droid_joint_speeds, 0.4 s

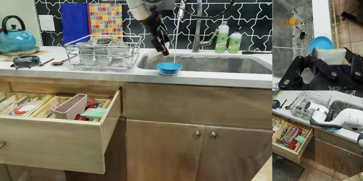R joints 16 20 11 -92 -33 89 0, 568 114 127, -10 -61 -79, -56 69 -47, 73. Camera 40 709 271, 71 -58 -39, -63 -78 0

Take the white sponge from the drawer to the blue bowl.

[-0.04, -0.11, -0.06, -0.22, -0.13, 0.03, 0.02, 0.45]
